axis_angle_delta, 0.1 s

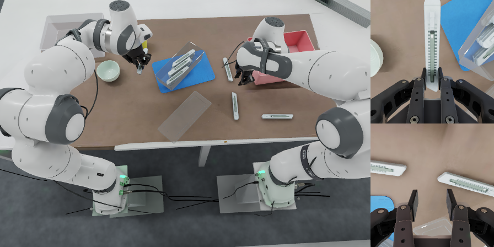R 428 -246 94, -5 16 -99, -96 -28 1, 41. L 507 230 130, 0 0 -100, -21 -98 0, 22. Camera -156 20 1026, 37 0 -93, -4 -100 -2

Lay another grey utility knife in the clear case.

right position: -2.7 -3.4 0.7; rotation: 0.70 -0.23 -0.68 4.4; gripper: 4.1
left position: 0.1 -2.8 -0.2; rotation: 0.07 0.00 -1.00 7.5; gripper: 0.0
